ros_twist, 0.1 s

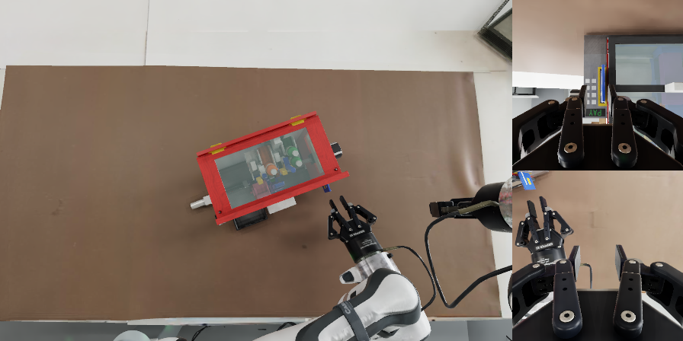R 456 -362 341, 0 0 -100, 6 -100 0, 40. L 475 -220 113, 83 29 -48, -33 94 0, 28. Camera 451 20 890, 14 -2 -99, 0 -100 2

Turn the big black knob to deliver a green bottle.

right_twist: {linear: {x: 0.000, y: 0.000, z: 0.000}, angular: {x: 0.00, y: 0.00, z: 0.00}}
right_gripper: {position: 0.040}
left_twist: {linear: {x: -0.003, y: 0.004, z: 0.004}, angular: {x: 0.00, y: 0.00, z: 0.00}}
left_gripper: {position: 0.028}
